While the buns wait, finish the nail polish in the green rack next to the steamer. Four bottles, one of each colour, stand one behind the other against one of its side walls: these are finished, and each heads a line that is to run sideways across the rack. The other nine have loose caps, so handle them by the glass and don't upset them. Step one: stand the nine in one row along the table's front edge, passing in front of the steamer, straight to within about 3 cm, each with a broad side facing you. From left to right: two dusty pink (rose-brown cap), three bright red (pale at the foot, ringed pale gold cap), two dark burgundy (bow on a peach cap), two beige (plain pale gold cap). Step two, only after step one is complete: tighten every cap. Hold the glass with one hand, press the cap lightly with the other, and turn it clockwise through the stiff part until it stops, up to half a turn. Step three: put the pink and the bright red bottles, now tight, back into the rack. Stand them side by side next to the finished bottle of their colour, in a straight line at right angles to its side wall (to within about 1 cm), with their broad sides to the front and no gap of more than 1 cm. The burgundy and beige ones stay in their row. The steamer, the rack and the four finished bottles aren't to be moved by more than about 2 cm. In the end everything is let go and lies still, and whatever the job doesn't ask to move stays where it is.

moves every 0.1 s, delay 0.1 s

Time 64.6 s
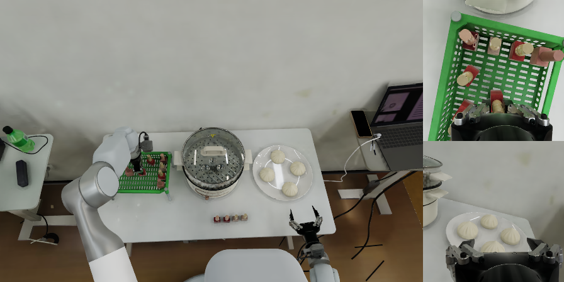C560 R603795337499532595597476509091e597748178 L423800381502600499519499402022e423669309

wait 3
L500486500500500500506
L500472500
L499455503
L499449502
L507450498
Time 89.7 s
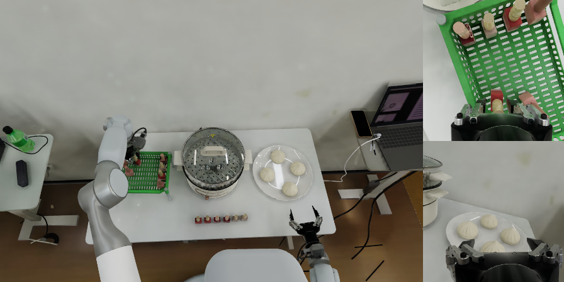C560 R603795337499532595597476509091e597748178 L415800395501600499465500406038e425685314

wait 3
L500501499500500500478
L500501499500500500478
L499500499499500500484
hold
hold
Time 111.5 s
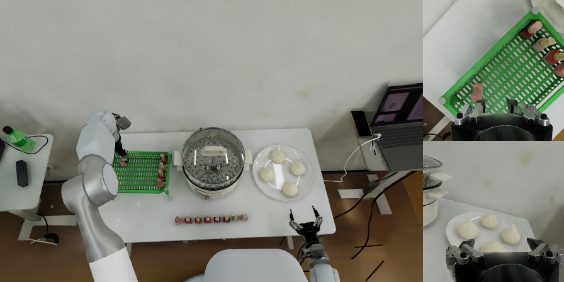C560 R603795337499532595597476509091e597748178 L405781388502600500570499429038e425665309

L488499511
L490499508500498501500e505512505
L492499507e506511505
L493500506500499501500
L494500506
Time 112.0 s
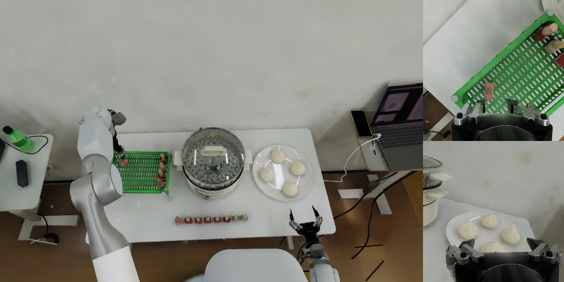C560 R603795337499532595597476509091e597748178 L400780392502600501573499431038e426672312

L494500506500498500500
L494499505
L496499503
L498499501
hold
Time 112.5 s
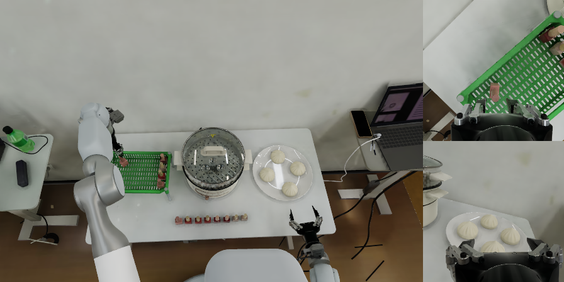C560 R603795337499532595597476509091e597748178 L398780394502600501574499433038e426676313

hold
hold
L499514499500503500507
L500527499500506500507
L501533498500506500505
L501528499500505500500
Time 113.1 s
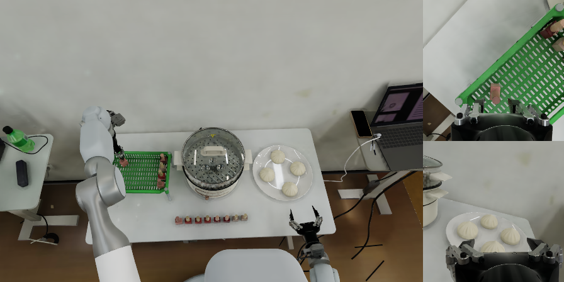C560 R603795337499532595597476509091e597748178 L398787394501600501570500429044e426680313

L501521500500504499500
L501512501
L500510501
L501510502
L502511501
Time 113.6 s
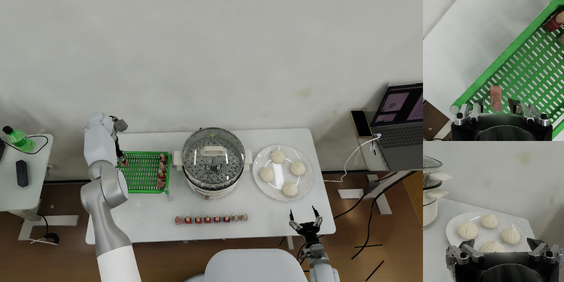C560 R603795337499532595597476509091e597748178 L397795394502600501567499426045e426687314

L502509501
L502507502
L502507502
L502508502
L503507501
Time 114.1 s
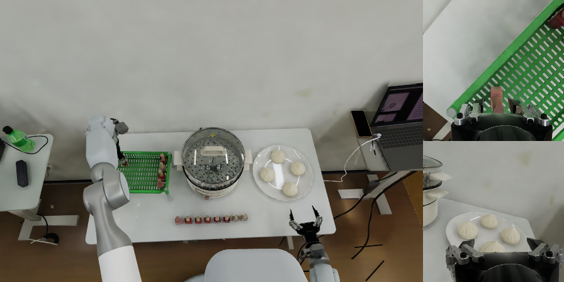C560 R603795337499532595597476509091e597748178 L397799394502600501568499426045e426691314

L503504501
L503501502
L503500502
L503500502
L503500501
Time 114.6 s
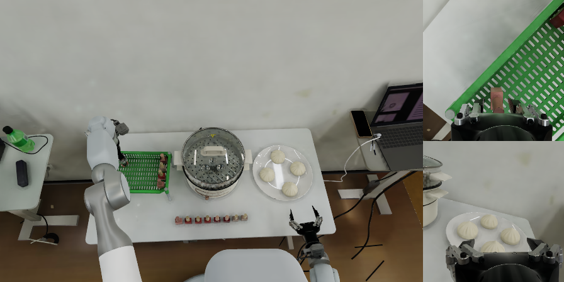C560 R603795337499532595597476509091e597748178 L397801394502600501568499426045e426693314

L502500501
hold
hold
hold
R500500500500500500460 L501500499500501500472
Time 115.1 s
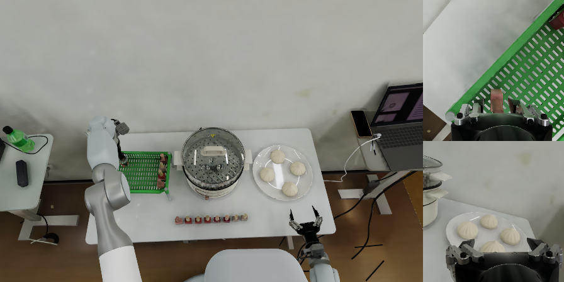C560 R603795337499532595597476509091e597748178 L398801394502600501567499426045e426693314

R500500500500500500460 L501500499500501500472
R500500500500500500464 L500499500500500500480
R500500500500500500483 L499499501500500501494
R500500500500500500493
hold
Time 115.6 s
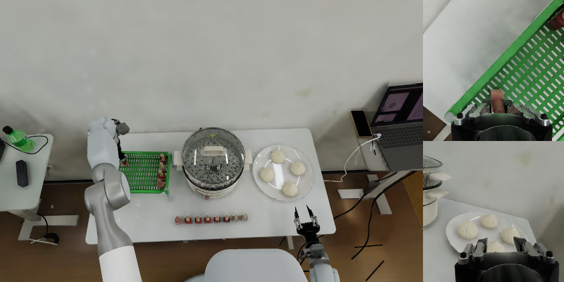C560 R603795337499532595597476509046e597748178 L398801394502600501567499426021e426692314

hold
L499500500500500500506
hold
R485501500497496500500 L499486500
R469502499495492500500 L500473499
R475499500497493500500 L500476502
R475501499496493500500 L501476501
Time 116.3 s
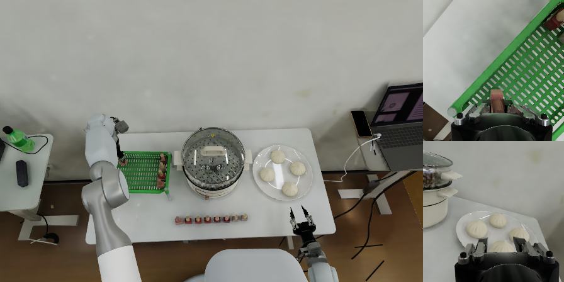C560 R597795337494536593596477516045e599747178 L398795394502600501567499425021e426687314

R468503498494491500500 L501472497500502500500
R462501499495490500500 L501464501
R462501500495490499500 L508472492501504500500
R461501501494489499500 L516482481500505500500
R461498501495489500500 L521485476499506499500
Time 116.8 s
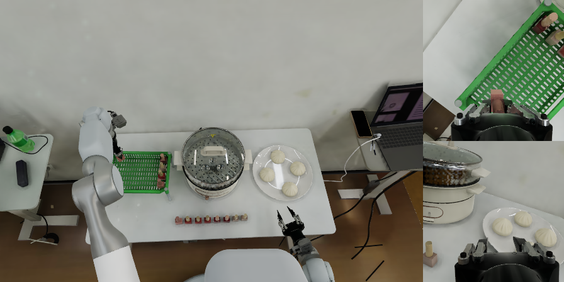C560 R581798336480545587592479532045e605746181 L399783392501600502564501423021e426672312

R462498501495489500500 L523492474499506499500
R461500501495489500500 L524498473499506499500
R462498502495490500500 L525502471499506499500e493473485
R462499501495490500500 L524502472500505499500e492475484
R461498502495489500500 L527501472500505498500
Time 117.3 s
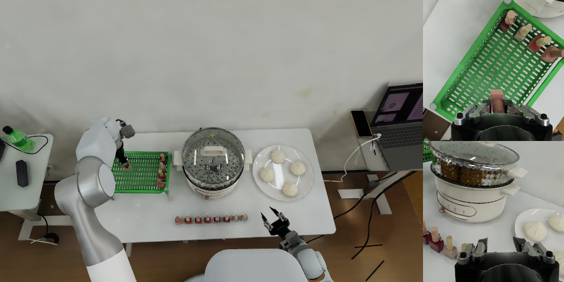C560 R562799334466555577585484550045e612748190 L409781379501600501556500417021e426655305

R462499502495489499500 L526501473499506499500
R462497502496490499500 L525501473500506500500
R461498501496490500500 L525502473500506500500
R462498501495489500500e517506538 L525502472499506499500e495485488
R463499502495489500500e517505542 L525502473500506499500e494487488
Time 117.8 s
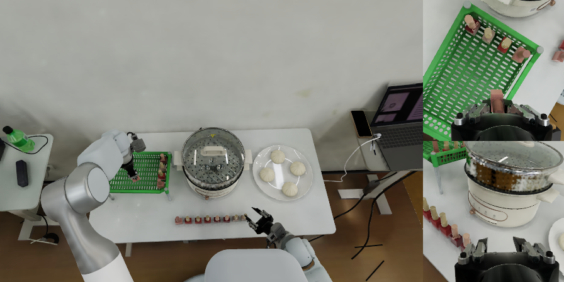C560 R543800333454562563575490565045e618752205 L421782366501600500548500412021e425646299

R465500502495489499500 L526501473500505499500
R465501501495490500500 L525501472499505499500
R467502500496489498500 L523506474500505499500
R468504498495489497500e535466577 L522510475500506500500
R470503499495489497500e523469574 L523511474499506499500
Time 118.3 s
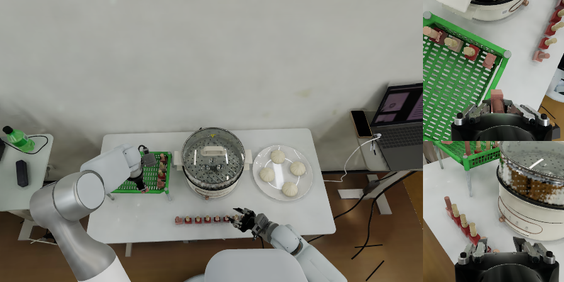C560 R523801331443567547563500578045e629748231 L432785353501600500540500408021e425641295

R472502501498495497500 L522516477500506499500
R470502502500501498500 L519521480500506500500
R463502495499502499500e491498545 L518524478499506500500
R460501492500503499500e485504542 L517526481499506499500e495515509
R460500492501504499500 L516528482499505499500e494518510
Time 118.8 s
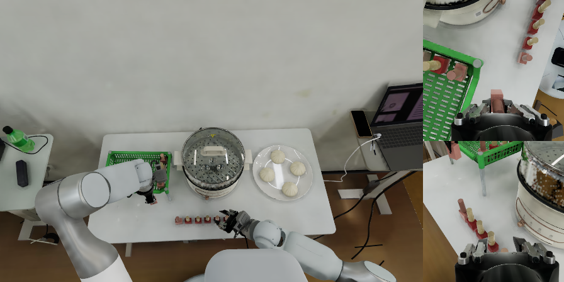C560 R509804329445572543562501578045e631742257 L441794344501600501530500405021e426642297

R458501489499504501500 L515529483499505499500
R457501487499504501500 L514529482499506500500
R459503487500505501500 L515529483500505500500
R458503485499505501500 L515529483499505499500
R459509483498506501500e460525514 L514530483499505499500e498525512
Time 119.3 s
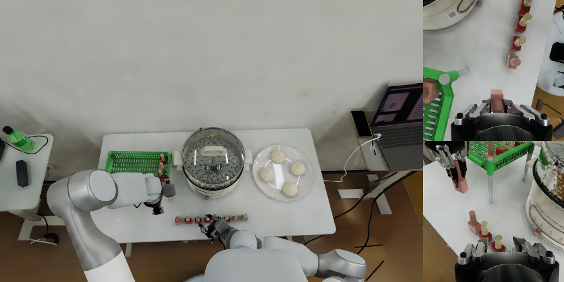C560 R492806325451572549570499571045e617752268 L447808336501600500522500402021e426651303

R459511485498505501500e459522515 L512531486500505500500e497527512
R463511488499504500500 L512529486499505499500
R474505493 L508518491499503499500
R479508492499502501500e481504513 L505515497
R485511496499503500500e484499518 L503516500
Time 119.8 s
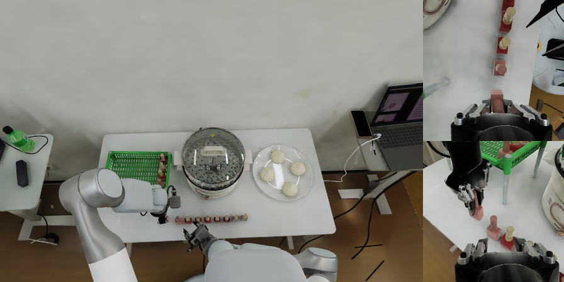C560 R477811319456573552577502564045e600762272 L452821331502600500515500401021e426662308

R486511498500502499500 L503516499
R488508499 L503513500e495515503
R490507498500502500500e489496516 L503510501e494513502
R492507497e491493520 L502509500
R492503501 L502508501
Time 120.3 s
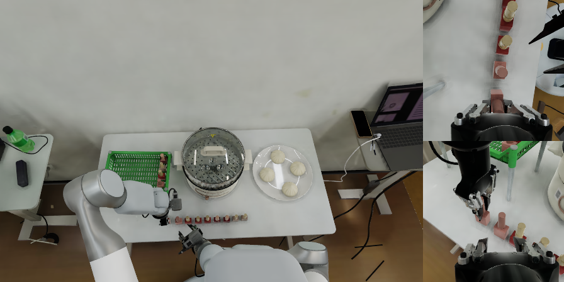C560 R473816318458574553579502561045e595762277 L452827330502600500515499401021e425668310

R493504501500501499500 L502507500
R493505499 L502507500
R493504498e492494514 L502506501
R496503498e496493514 L502504501
R499499503 L503501502
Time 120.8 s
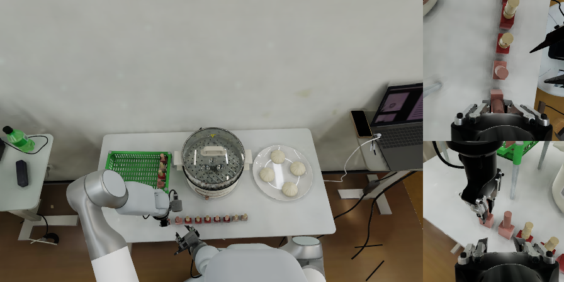C560 R470818317459575553580501560045e591761281 L452830330502600499515499401021e425671311

L503500501
L503500501
L502500501
L502500501
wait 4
L500500500500500500514
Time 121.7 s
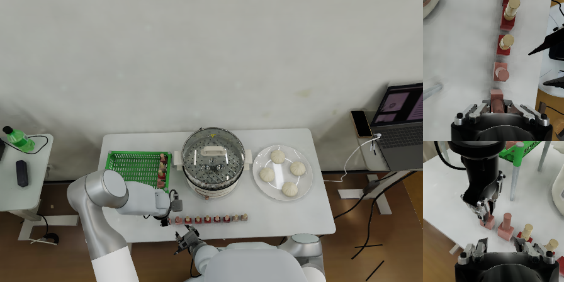C560 R470818318459574553580501560045e591760283 L453830330502600500515499401021e425671311

L500500500500500500514
L500500500500500500511
hold
hold
hold
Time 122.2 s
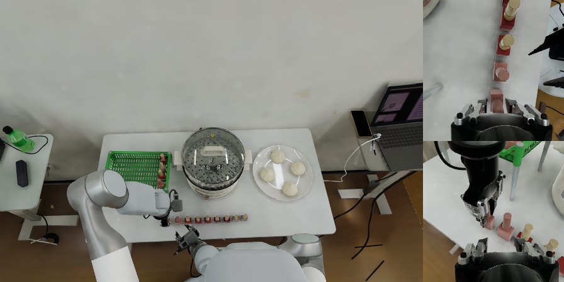C560 R470818318459574553580501560045e590760283 L453830330502600500515499401034e425670311

hold
R497501500501502500500 L500488500
R495502501501503501500 L500475500
R492504498500503501500 L499476501500491500500
R492504498500503500500e488502503 L498485500500483501500
R491503498500503501500e487502503 L499490500500481500500
R490502500501503501500 L501490501500482500500
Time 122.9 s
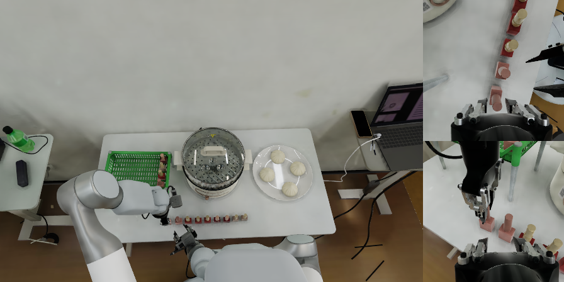C560 R467819319462573556584501555045e586762283 L453822330502600500534499406035e422665308

R491503502501504500500 L499490501500482500500
R490504498500503500500 L501490500500482500500e500490496
R490503498500503501500 L500490500500481500500e505487497
R491503499500503501500 L498489501501482501500
R491504500500504501500 L497490501501482501500
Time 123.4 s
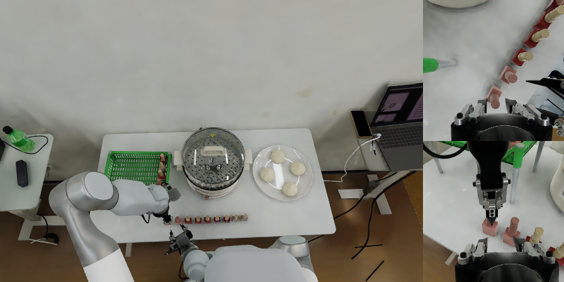C560 R464820320465572560586500550045e580764282 L453818330502600500561499421034e420662306

R491503500501504501500 L499490499500482500500
R491503499501504501500e486510487 L500490500500482500500e504488497
R491504499500503500500e486511485 L500490500500481500500e508486498
R494504497 L498493501500490501500
R494502499500502501500 L497494500500491500500
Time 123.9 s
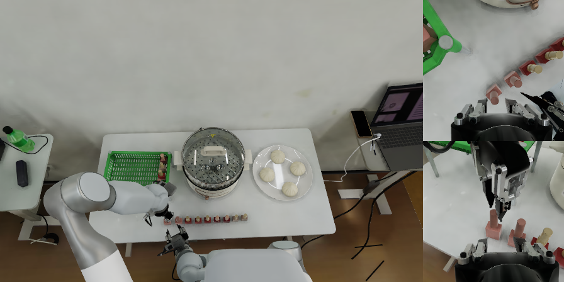C560 R460822320468571563589500545045e574767278 L452814330502600501583499444034e419658304

R494502500500503501500 L498493499500487500500
R495503499 L499494500500489500500e504492498
R494502499500502500500 L501493501500489500500e506491499
R494502500501503500500e489508486 L498492501500486501500
R494502499e491509484 L498494501501488500500
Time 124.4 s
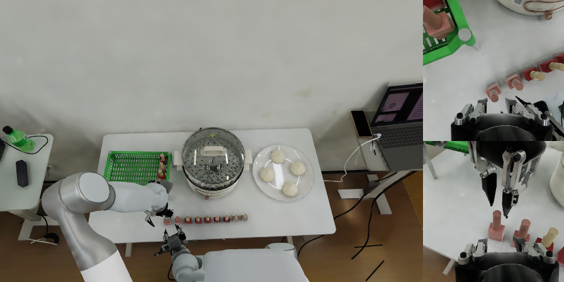C560 R458822321471570565591500541045e571769276 L452811329502600501593499463034e420656303

R497503496 L499497500501495500500
R499502498 L500498499
hold
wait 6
R498504505500501500500 L500504500
R496509510 L500508500
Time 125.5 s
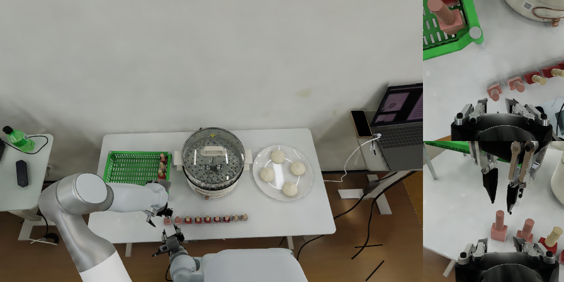C560 R456823321471570565592500540045e568771273 L451810329501600502595499470034e419655302

R495511513 L499511500
R495510514 L499512500
R497505510 L500508500
R498504509e497501497 L500508500
R497505509e497501497 L500509501
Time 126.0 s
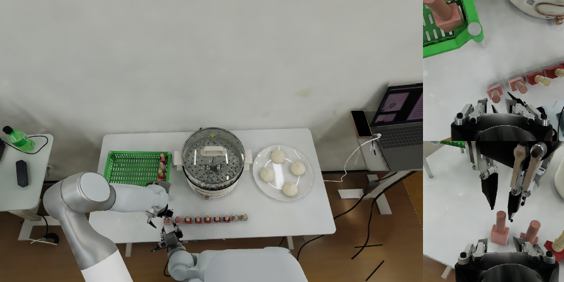C560 R454828325472570565592500540045e566770274 L451814329501600502595500470035e420658304

R498508507 L500510500
R499504504 L501506500
R499503504 L501506500
R498503505 L500507500
R498504507 L500509499
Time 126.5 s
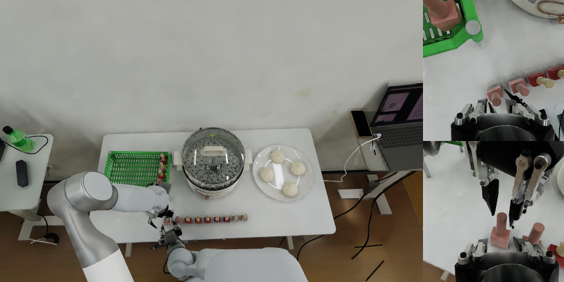C560 R453831327472571565592500540045e565771273 L451817330501600502595500470035e420660305

R498504508 L500509500
R498503507 L500507500e495509501
R499500505 L500504500e495506500
R500498503 L500502499
R500498503
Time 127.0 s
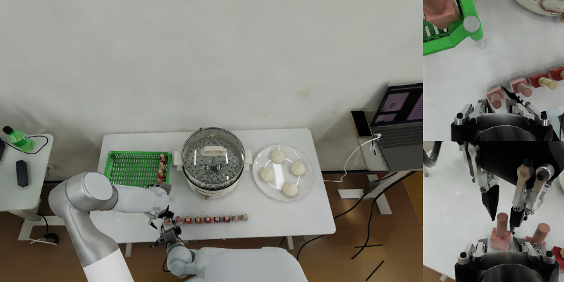C560 R452833329472571565592500539045e564770274 L451820330501600502595500470035e419663306

R500498502
R500498502
hold
hold
R500500501500500501473 L500501500500500500465
R500500500499500501472 L500500500500500500465
